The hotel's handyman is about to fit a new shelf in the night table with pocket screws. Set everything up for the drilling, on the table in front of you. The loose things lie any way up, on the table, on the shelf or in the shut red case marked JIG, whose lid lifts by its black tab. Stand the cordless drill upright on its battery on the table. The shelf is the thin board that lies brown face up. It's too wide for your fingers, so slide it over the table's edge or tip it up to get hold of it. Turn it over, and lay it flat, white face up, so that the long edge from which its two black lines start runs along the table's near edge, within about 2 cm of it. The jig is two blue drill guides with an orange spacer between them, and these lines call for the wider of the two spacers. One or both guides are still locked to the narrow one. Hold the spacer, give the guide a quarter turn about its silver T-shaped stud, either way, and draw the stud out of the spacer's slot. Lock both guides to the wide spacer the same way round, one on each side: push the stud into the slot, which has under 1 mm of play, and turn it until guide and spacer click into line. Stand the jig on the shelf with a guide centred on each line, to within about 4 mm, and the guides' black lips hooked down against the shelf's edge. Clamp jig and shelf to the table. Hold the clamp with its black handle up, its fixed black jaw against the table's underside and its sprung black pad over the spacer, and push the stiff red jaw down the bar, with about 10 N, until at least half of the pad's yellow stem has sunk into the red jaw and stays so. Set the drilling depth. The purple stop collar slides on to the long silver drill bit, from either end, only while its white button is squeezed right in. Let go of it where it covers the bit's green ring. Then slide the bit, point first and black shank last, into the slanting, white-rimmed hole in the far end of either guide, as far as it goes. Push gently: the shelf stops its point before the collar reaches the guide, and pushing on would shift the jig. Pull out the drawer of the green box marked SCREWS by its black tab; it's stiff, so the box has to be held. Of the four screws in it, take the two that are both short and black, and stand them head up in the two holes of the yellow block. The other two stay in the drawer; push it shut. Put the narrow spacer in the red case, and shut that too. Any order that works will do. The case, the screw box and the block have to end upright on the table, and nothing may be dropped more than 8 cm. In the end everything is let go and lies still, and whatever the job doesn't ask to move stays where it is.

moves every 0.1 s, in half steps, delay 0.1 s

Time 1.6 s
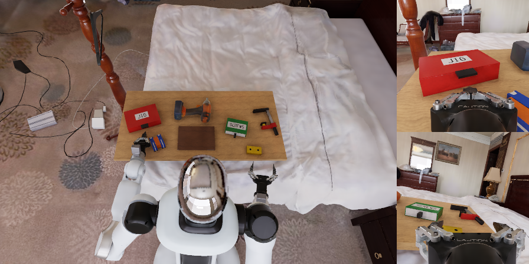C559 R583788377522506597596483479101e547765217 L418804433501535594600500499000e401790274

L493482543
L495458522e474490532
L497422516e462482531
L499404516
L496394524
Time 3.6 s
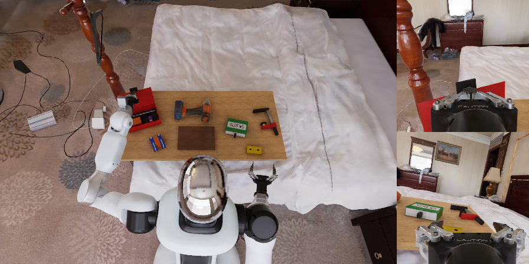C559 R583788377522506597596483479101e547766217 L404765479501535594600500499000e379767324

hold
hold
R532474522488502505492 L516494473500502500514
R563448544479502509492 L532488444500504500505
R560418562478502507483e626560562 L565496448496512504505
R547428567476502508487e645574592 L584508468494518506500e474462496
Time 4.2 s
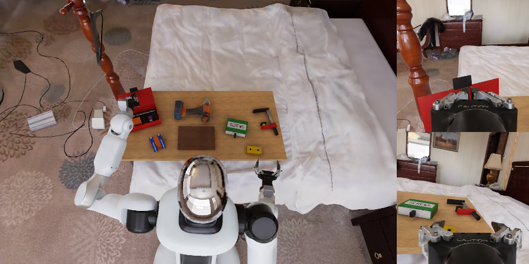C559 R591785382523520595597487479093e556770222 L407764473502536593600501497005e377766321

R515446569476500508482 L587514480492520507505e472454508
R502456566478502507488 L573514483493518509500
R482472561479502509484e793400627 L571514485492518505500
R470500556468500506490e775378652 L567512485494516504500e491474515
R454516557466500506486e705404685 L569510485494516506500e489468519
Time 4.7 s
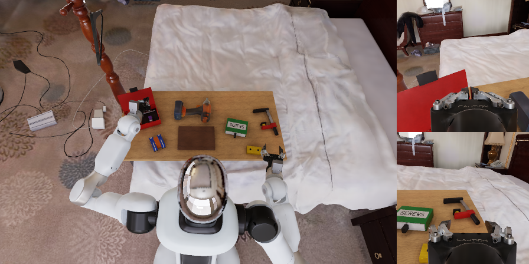C559 R593776396522540589598494479069e596776247 L426767468515542590598504482006e374760323

R450522558466500506491e635438695 L573514483492518507500
R442522554472500504487e568478680 L583516482492520507507
R439518552480502503491 L587516482492520507507
R425528545482500507488 L593516480490522507508e495454538
R419532546485500509492e472530624 L593518480490524507505e495444542
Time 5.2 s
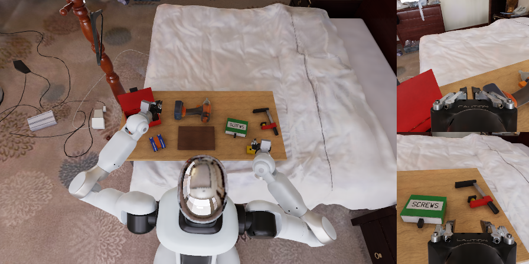C559 R582782407521561576597495478053e621767284 L443771464525548584594508468012e374756328

R422534537486500507491e473518606 L585516482493522509506
R430534531488500505495 L579520483490520507500
R428536527488500505493 L581520482490520507505
R434536529488502503495e532392618 L579520485492520507500
R438534528490500501493 L591522480490522507506
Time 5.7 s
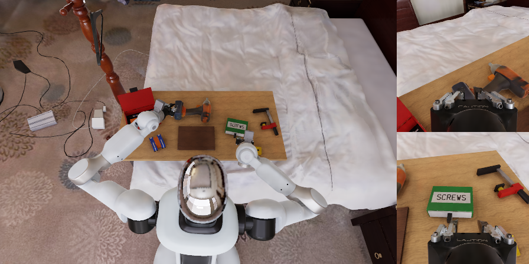C559 R560793415515573567597500477040e619763314 L467775459538556573585510449020e375744340

R438534528490500501495 L597524479489522509505e526442562
R459522517492500501500e490456563 L607522479489526511507e537434570
R491504511 L609526477489528511505
R504498504 L609526479489526509507
L609526479489526509505
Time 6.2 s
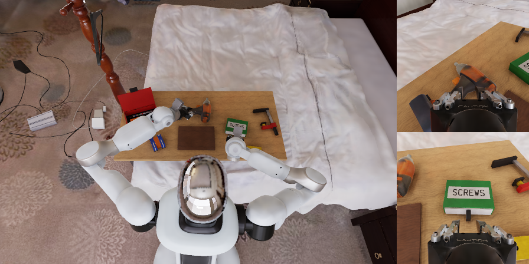C559 R550798419515577563597499477034e618751331 L493780454548566558571509430029e384731356

Re511468507 L609526479489528511508e573438567
Re513460509 L609526479489526511506e581438565
R504498502 L607524483489526511508
L607526481489526511506
L605526485491526511507
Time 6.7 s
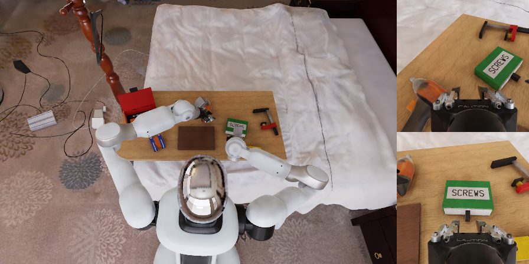C559 R550798420515576563597499477034e619747332 L520786447555574539553506415039e401720370

Re509462509 L607524483491526509505
Re511456511 L605524485489524509507e621462538
R506496504 L605524485489524511505e630462529
L560514498497514508500
L515506509
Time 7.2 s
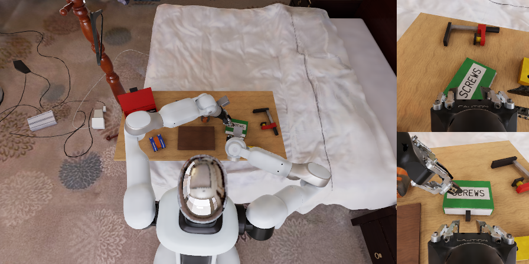C559 R550798420515576563597499477034e620743334 L550792440555582517529500404049e430711381

L489502513
L496500504
hold
hold
hold
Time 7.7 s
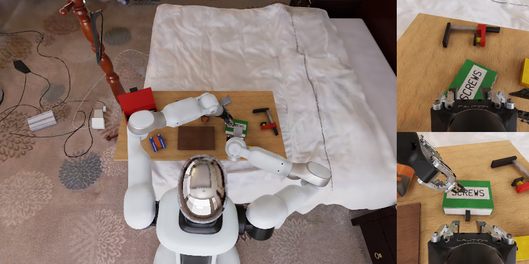C559 R550798420515577563597499477034e620742334 L550792441555582517529500404049e434711381

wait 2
R505520516 L512516505
R508540534 L525532510
R510548533 L533544508
R508542528 L533544508e550502505
R505526516e498492506 L518530505e536488502
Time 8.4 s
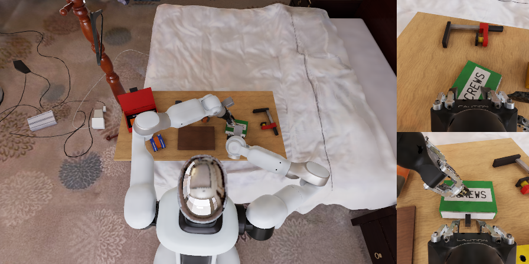C559 R551803425515576563597500477034e620743334 L554797443555582518529501404049e438714382

R502514506e500486506 L502520504
R500502502502500500466 L498512504
R500500500502500500466 L502512498
R498500498500500500477 L504510494e510492499
R498502496498500500489e500492504 L502510494e508490499
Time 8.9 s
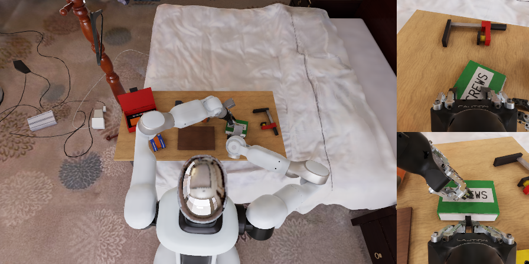C559 R552807427515576563597500477012e619742336 L556801445555582518530501404050e443712382

R498502498498500500489e500492504 L500510494
R498502498500498500489 L500510494
L500510494
L500510494
L500510494
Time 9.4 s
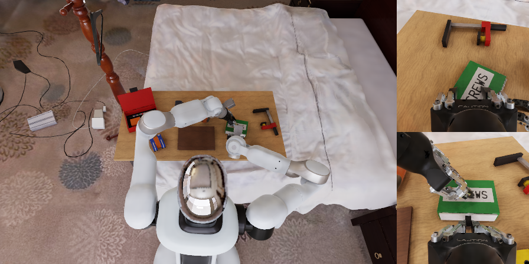C559 R552807427515576563597500477012e620741336 L556801445555582518529501404050e443711382

L500510494
L500510494
L500510494
L500510494
L500510494
L500510494
R494500476 L500510494
R489500455 L500510494
R486500441 L500510494
R486500441 L500510494
R484500441 L500510494
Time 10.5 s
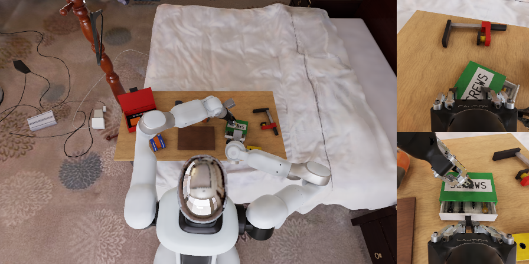C559 R550807419515576563597500477012e621741334 L556801445555582518529501404050e443711382

R484500441 L500510494
R489500459e504488502 L500510494
R494500476e502482506 L498510494
R497500490 L498510494
R498500496 L498510494
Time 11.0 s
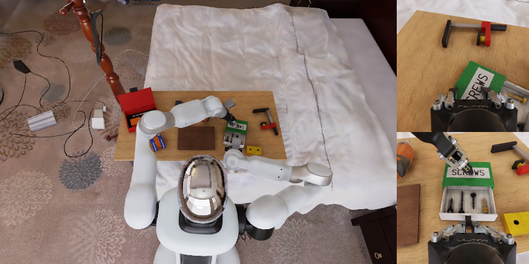C559 R548807409515576563597500477012e622740333 L556801445555582518529501404050e443711382

R500500498500500500523 L498510494
R500500498500500500523 L498510494
R500498500500500500519 L498510494
R502494504502502500506 L498510494
R502494506 L498510494
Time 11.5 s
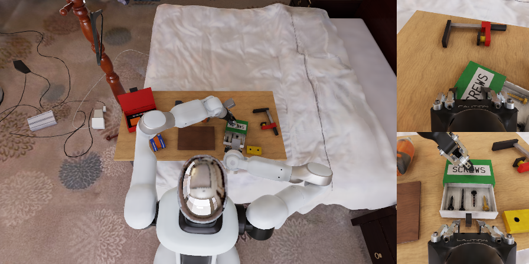C559 R548807408515577562597500478033e622740333 L556801445555581518529501404050e443711382

R500496504 L498510494
L498510494
L498510494
L498510494
L498510494
L498510494
L498510494
L498510494
L498510494
L498510494
L498510494
L498510494
L498510494
L498510494
L498510494
L491478491
L483448489
L447444482
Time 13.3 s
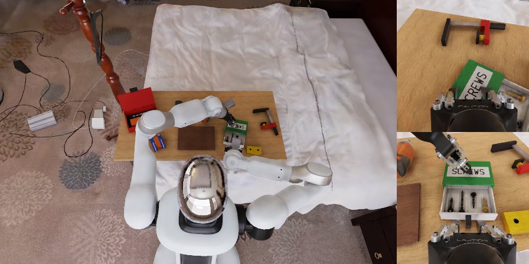C559 R548807408515576563597500477034e622739333 L555799444554582517529501404050e441709382

Re501480510 L414462472
R497482484e503472510 L393482461
R494460472 L397482457e406448468
R478456497484498505492 L399480459e413444462
R464460532468500508492 L395480461
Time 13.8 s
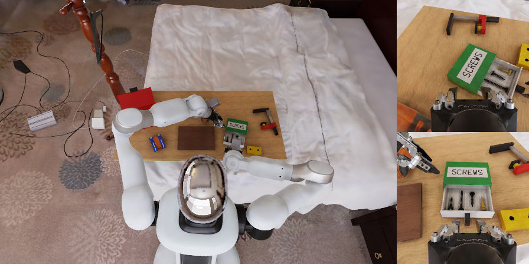C559 R547804405515579560597499477033e621735336 L532791438555582518530501405050e420699376

R463452573465502510485e457440577 L395482459
R463460579461504511489e447432580 L397480459
R488470561480504503493 L397480461e420466441
R502484530 L397480461e426466437
R504500502e502464502 L395482461
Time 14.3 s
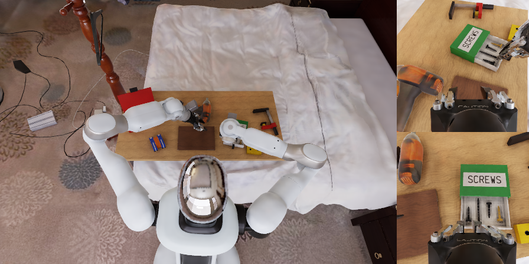C559 R539796416509592537597500477018e613726349 L508787430555582517530501404050e400692365

Re502454504 L395482463
R506496502 L397480463
R506500500 L397478465
L397480465
Re500458502 L397480465
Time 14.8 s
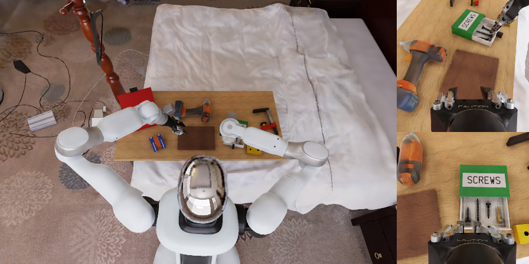C559 R539796416509592537597499477018e613721349 L478782421554582517529501404050e380690345

Re498458504 L440486478
R504496502 L485492493
L508496495
L506496498
L504496498
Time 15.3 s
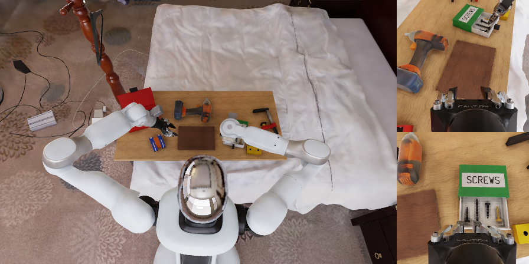C559 R539796416510592537597499477018e613717349 L467781417554582517530501404050e373691336

hold
hold
hold
hold
hold
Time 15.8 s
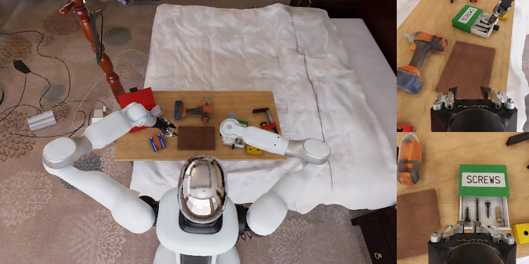C559 R539796416509592537597499477018e613716350 L467780417555582517529501404050e373691336

R503526510
R505554520
R509562515
R509550511
R507534512
R507528510e496496504
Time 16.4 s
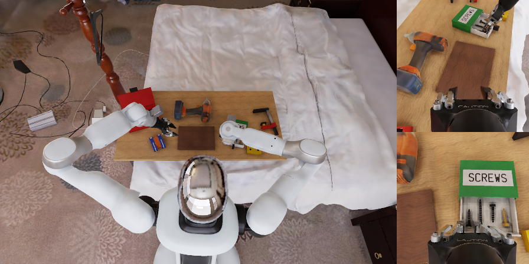C559 R540806420509592537597500477018e612720351 L468780417555582517529501404050e373691336

R504518506e496490504
R504510506
R502504504500500500482
R504502502498500500482
R504502502498500500490
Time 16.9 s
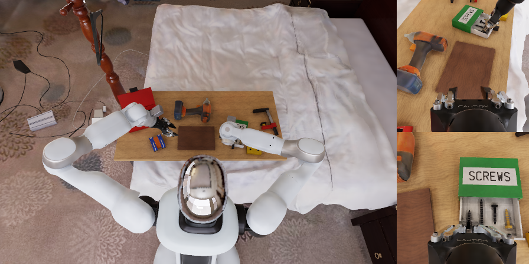C559 R540809421509593537597500477008e611719352 L467780417555582517529501404050e373691336

R504500502
R504500502
hold
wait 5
R500468500500498500496
R502436502502496500496
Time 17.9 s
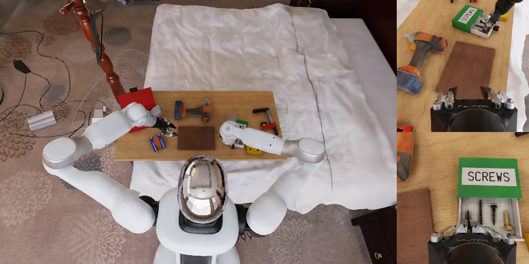C559 R541809421509593536597499477005e612719351 L468780417555582517529501404050e373691336

R505428516506480496496
R511446521505464492496
R522464525505454490496
R528470526507448487496
R528476524507448485496
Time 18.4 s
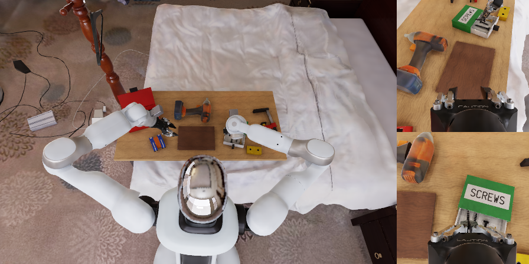C559 R544796425504591541600494506005e615711346 L468780417555582517529501404050e373691336

R525478520507450485496e510416473
R525480518507450485496e490354477
R539474519511450481496
R539478515511446479496
R535484510511444479496e498438468
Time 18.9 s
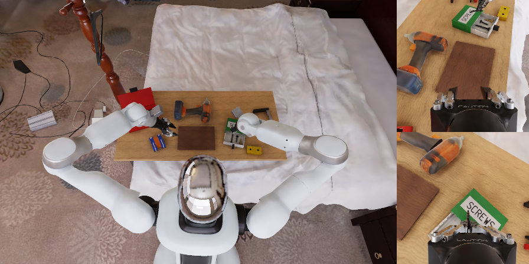C559 R549791431493588547584479550005e617692339 L468780417555582517529501404050e373691336

R535484508513444479496e504456466
R533486508515446479496
R530488504517446479496
R526490498517444479496
R528492494516444477496e504470468
